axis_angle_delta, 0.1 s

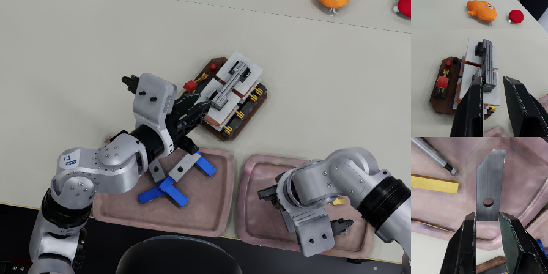R 223 -121 45, 1 10 -99, -48 88 8, 20. L 332 26 134, 74 -54 -40, -40 -83 38, 19. Camera 84 -18 916, 24 3 -97, 14 -99 0

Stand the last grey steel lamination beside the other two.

right position: 0.9 0.0 1.2; rotation: 0.98 -0.19 -0.10 9.8; gripper: 0.0
left position: -0.6 1.3 0.7; rotation: -1.00 -0.01 0.05 9.5; gripper: 2.0
